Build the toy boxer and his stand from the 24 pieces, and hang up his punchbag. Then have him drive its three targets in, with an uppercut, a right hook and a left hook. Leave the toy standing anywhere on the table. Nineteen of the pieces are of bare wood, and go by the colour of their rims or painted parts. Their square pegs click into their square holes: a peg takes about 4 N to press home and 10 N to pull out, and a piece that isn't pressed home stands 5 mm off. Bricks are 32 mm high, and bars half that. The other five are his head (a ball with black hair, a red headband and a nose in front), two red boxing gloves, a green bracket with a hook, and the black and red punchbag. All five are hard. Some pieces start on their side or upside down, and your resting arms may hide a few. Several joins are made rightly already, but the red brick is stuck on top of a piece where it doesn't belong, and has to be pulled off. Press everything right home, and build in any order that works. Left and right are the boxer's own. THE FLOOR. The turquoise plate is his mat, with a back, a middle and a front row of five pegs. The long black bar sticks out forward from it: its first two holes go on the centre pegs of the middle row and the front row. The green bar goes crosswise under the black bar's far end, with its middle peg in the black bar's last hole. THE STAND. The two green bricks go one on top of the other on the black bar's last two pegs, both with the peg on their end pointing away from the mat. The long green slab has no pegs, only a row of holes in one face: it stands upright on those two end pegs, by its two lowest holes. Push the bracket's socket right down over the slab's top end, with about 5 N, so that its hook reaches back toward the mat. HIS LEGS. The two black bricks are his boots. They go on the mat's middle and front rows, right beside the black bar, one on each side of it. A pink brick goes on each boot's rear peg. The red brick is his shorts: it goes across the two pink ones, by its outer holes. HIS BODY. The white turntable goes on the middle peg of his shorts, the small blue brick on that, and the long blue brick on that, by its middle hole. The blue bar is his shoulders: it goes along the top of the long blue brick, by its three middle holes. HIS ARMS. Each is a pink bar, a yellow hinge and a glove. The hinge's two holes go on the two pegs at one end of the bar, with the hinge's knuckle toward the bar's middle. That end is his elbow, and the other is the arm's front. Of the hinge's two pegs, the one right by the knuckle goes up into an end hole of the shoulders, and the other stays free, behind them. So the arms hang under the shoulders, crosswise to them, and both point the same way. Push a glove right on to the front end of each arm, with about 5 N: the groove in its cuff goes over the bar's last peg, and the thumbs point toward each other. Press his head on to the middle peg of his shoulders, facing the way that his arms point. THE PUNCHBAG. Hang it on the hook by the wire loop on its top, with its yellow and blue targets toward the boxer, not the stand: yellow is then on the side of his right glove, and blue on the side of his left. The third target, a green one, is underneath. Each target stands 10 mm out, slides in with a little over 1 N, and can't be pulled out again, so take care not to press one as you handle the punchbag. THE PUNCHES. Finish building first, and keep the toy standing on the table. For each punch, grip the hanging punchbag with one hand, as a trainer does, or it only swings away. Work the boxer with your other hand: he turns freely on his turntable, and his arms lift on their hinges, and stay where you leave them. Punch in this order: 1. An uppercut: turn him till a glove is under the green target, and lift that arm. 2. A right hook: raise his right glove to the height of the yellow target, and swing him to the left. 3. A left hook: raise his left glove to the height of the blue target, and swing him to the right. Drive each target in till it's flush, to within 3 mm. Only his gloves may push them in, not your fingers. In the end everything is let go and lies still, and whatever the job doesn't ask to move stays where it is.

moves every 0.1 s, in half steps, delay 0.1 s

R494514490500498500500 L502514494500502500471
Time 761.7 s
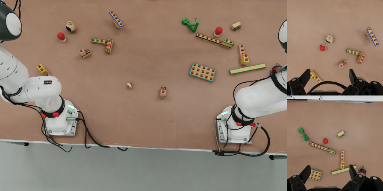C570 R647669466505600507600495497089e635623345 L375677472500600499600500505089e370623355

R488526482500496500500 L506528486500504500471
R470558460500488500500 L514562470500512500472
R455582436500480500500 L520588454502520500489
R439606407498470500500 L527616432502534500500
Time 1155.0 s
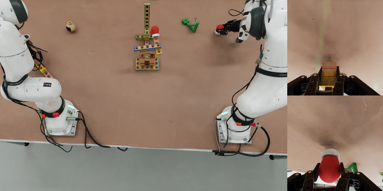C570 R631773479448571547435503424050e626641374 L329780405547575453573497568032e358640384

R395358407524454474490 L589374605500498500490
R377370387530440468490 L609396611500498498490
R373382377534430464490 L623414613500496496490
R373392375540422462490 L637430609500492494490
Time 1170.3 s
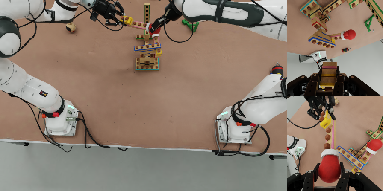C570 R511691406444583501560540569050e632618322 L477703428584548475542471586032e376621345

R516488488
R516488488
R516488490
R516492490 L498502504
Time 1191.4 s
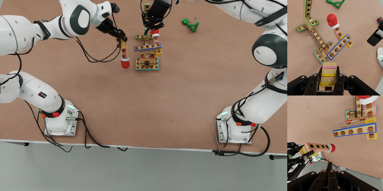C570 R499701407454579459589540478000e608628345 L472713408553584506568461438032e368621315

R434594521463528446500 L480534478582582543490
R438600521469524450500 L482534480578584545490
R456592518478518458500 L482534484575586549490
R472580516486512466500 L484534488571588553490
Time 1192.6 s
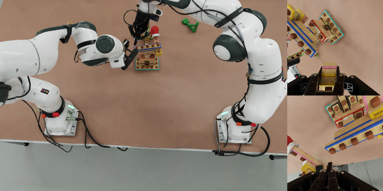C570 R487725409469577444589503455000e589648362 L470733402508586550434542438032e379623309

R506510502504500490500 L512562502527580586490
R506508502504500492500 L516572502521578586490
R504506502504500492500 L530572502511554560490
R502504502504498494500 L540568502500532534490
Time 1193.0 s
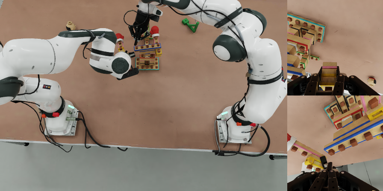C570 R487726409471578445589501454000e588648362 L469742402492576564404511476032e387623318

L542550504494514510490
L548554500488506498490
L550566497486504496490
R504500502 L558560493490502498490
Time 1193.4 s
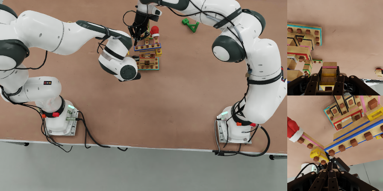C570 R487727410473580446589500455000e588649362 L474748404490574567401501485032e390623345

L568552487492502500490
L566534485
L560518487
L542508490502506500490
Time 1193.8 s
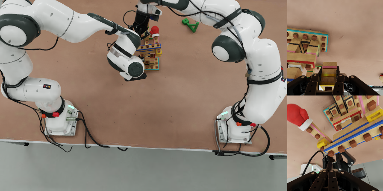C570 R487727410473580446589499455000e588649362 L481754405490577563401500483032e392630365

L528504490504506500490
L518504490506506500490
L512504490506506500490
L508506488506506500490
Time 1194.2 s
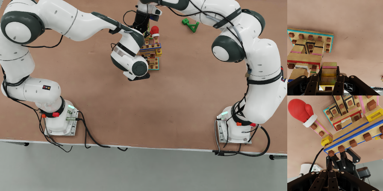C570 R487727410473580446589499455000e588649362 L485754405490578562401501483032e394632369

L508506488504506500490
L508506488504506500490
L508506488504506500490
L506508488504506500490
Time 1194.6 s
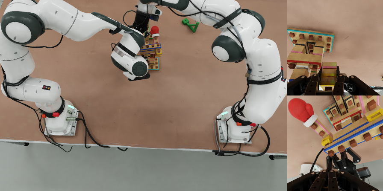C570 R487727410473580446589499455000e588649362 L485754405490577563401501484032e395632369

L502506490
L498506494
L494504498
L492504500
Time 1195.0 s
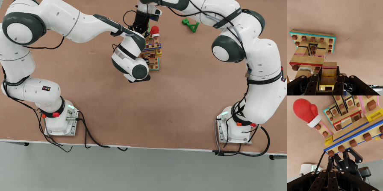C570 R487727410473580446589499455000e588649362 L487754404492576564401501486032e396632368

L494502500
hold
hold
hold
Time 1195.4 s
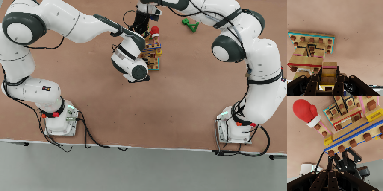C570 R487727410473580446589499455000e588649362 L486755404491576564401501486032e396633368

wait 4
R500504500 L502498504
R500506498498500502500 L504498506
R502512498 L510500508
R502518498496502504500 L514500510500498500490
R502522498 L516500508
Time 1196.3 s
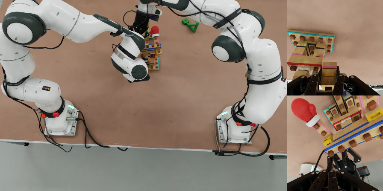C570 R488727410473580446589499455000e588649362 L486755404492576565401501486032e396633368

R500522498 L518500508
R496518500498504504500 L518502506
R494514500498504504500 L518502504
R492510500498504504500 L516504502
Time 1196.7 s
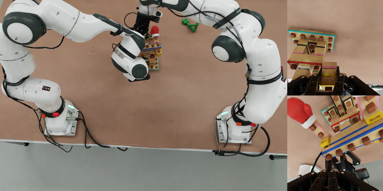C570 R489730409474579445590499456000e588649362 L486754405492576565401501486032e396633368

R492508500498502506500 L516504500
R490508502498502506500 L516504500
R490510502498504506500 L516504500
R490510502498504504500 L512504500
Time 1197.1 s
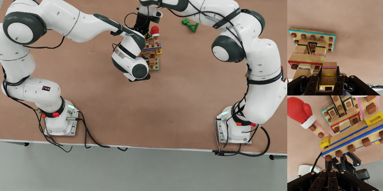C570 R489730409474579445590499456000e588649362 L487755405492576565401502486032e396633369

R490510502498504504500 L508504500
R490508500498504504500 L504502500
R490506500498504504500
R490506500498504504500
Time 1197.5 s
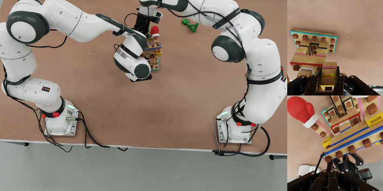C570 R489731409474579445590499456000e588649363 L488755405491576564401501485032e397634370

R490504500498504504500 L498496502
R492504500 L498496502
R496504500 L498496502
L498496502
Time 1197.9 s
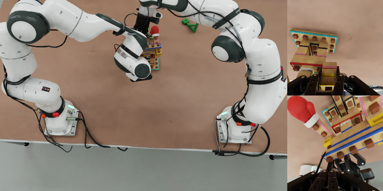C570 R488732410472579445589499454000e588649363 L488755405491576564401501485032e397635371

L498496502
L498496502
L498496502
L498496502
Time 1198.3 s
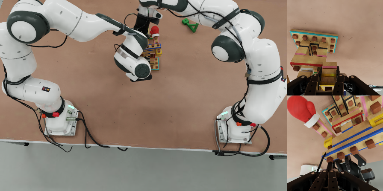C570 R488732410472579445589500454000e588649363 L488755405491576564401501485032e397635371

L498496502
L498496502
L498496502
L498496502
